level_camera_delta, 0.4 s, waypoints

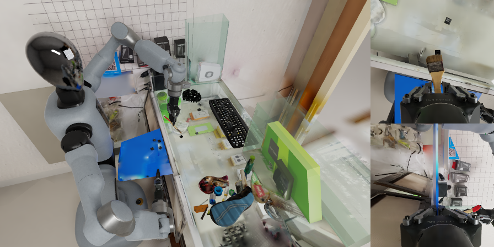R -145 988 638, -13 0 99, 0 -100 0, 4. L -71 855 868, -8 97 -22, 57 -14 -81, 23. Camera 983, 0 70 71, 100 0 0

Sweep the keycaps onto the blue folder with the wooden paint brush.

R500500500500500500496 L608512526512509483477
